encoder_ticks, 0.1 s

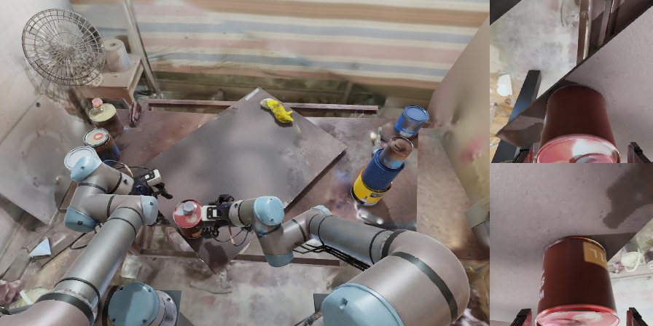R joints 120 -88 141 -180 -63 -30, 285 154 153, 24 67 -70, -94 34 0, 87. L joints 90 -107 140 -123 -127 90, 306 274 155, 0 -61 -79, 100 0 0, 87. Camera -122 34 1061, 57 -1 -82, 2 -100 3
3415,1048,3649,3,1333,1704,87,3070,828,3637,649,600,3075,87

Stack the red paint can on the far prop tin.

3426,1096,3646,-48,1326,1715,88,3054,849,3664,592,599,3055,88
